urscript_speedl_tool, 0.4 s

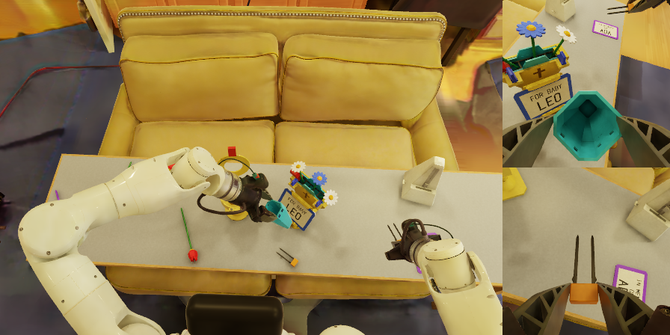R 427 1037 292, 6 90 44, 94 -20 27, 24. L 50 982 377, 68 73 -6, 18 -24 -95, 62. Camera 1450, -1 89 46, 100 1 0

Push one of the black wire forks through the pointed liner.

speedl(in_tool([0.150, -0.211, -0.114, 0.23, -0.06, -0.52]), a=5) # right
rq_move(255) # right
speedl(in_tool([0.000, 0.000, 0.000, 0.00, 0.00, 0.00]), a=5) # left
rq_move(193) # left
